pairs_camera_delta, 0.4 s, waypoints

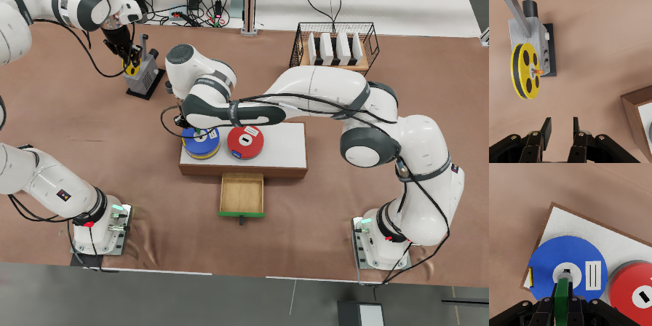R -166 -124 1021, -1 40 92, 93 -34 15, 14. L -407 -360 1046, -1 41 91, 93 34 -14, 32. Camera 1116, 1 -40 -92

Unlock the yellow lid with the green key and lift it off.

R: position x=+2 y=+5 z=+13 rotation rx=-2.2 ry=+0.5 rz=-0.7 grip=-13 | L: position x=+0 y=+0 z=+0 rotation rx=+0.1 ry=+0.1 rz=+0.0 grip=-1
